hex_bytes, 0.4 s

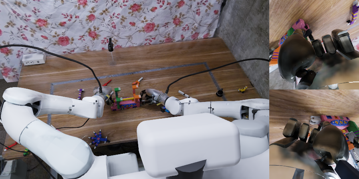R 29 1023 720, -72 70 -4, -4 -9 -100, 0, tips 7 -168 230, 6 -172 232, 9 -149 145, 31 -152 139, 49 -153 126. L -131 992 696, 17 98 7, -31 -1 95, 14, tips -29 160 222, -30 185 221, -17 158 128, 3 162 122, 21 171 111. Camera 1060, 0 78 62, 100 0 0

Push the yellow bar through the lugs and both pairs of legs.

80C7F07F6800800800FFF8008008008008008008008008008008008008008008007737F9821800800800FFF800800800800800800800800800800800800800800800
